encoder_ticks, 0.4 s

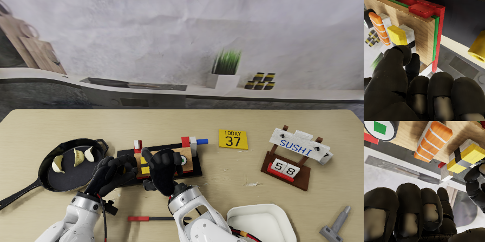R joints -80 -76 40 -81 -87 20 -20, 470 76 109, 42 50 -76, -84 -10 -53, 69, tips -70 -119 188, -51 -210 192, -26 -129 97, -21 -133 86, 2 -125 79. L joints 95 -68 -70 -81 40 -14 24, 479 127 94, 37 -89 -27, 93 35 11, 0, tips -22 145 195, -7 146 184, -20 121 110, -9 124 99, 0 121 84. Camera 163 -12 615, 70 1 -72, 0 -100 -1
1138,1178,2505,1122,1060,2276,1826,69,-70,-119,188,-51,-210,192,-26,-129,97,-21,-133,86,2,-125,79,3132,1275,1253,1122,2500,1891,2324,0,-22,145,195,-7,146,184,-20,121,110,-9,124,99,0,121,84

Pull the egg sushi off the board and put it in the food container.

1147,1174,2495,1131,1043,2281,1829,69,-70,-119,188,-51,-210,192,-26,-129,97,-21,-133,86,2,-125,79,3132,1275,1253,1122,2500,1891,2324,0,-22,145,195,-7,146,184,-20,121,110,-9,124,99,0,121,84
